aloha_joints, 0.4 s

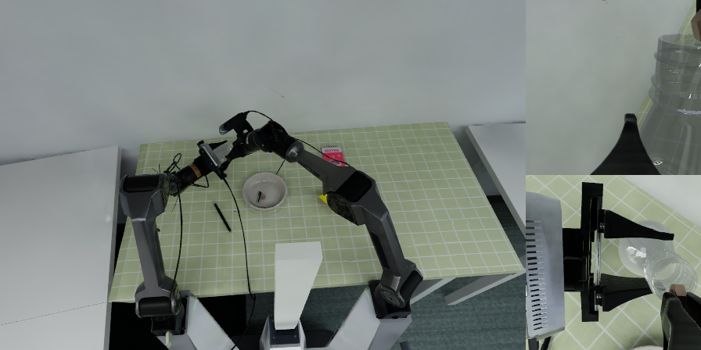R joints 43 127 -116 -1 43 1, 450 96 164, 49 42 -77, 65 -76 0, 7. L joints 0 127 -63 55 -67 11, 492 133 105, 66 -75 -11, -65 -49 -58, 49. Camera -187 35 930, 57 -1 -82, -6 -100 -3
[0.006, 2.219, -1.103, 0.964, -1.161, 0.187, 0.49, 0.745, 2.217, -2.029, -0.009, 0.756, 0.012, 0.07]

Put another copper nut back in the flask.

[0.006, 2.219, -1.103, 0.964, -1.161, 0.187, 0.44, 0.750, 2.210, -2.057, -0.009, 0.748, 0.013, 0.02]
